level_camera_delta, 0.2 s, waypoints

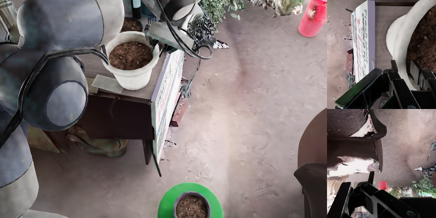R 508 533 112, 19 87 46, -92 -1 40, 88. L -23 678 668, -33 94 8, -92 -34 20, 28. Camera 1111, 0 84 54, 100 0 0

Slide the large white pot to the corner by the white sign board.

L500504500499500501509
